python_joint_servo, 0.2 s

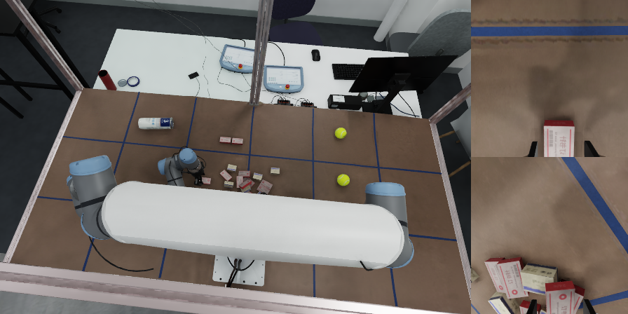R joints 5 -63 108 -84 65 211, 294 -59 60, 45 11 -89, -75 59 -31, 57. L joints -34 -106 -100 -113 -116 -158, 404 257 35, 0 -15 -99, 100 -1 0, 56. Camera -162 29 1573, 43 3 -90, 9 -100 1
right.servo_j([0.082, -1.105, 1.891, -1.472, 1.131, 3.689])
right.gripper.move(0.057)
left.servo_j([-0.595, -1.858, -1.750, -1.971, -2.032, -2.762])
left.gripper.move(0.056)

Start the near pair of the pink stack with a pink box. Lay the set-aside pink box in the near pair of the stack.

right.servo_j([0.095, -1.094, 1.835, -1.423, 1.142, 3.680])
left.servo_j([-0.579, -1.871, -1.705, -2.009, -2.022, -2.772])
left.gripper.move(0.057)
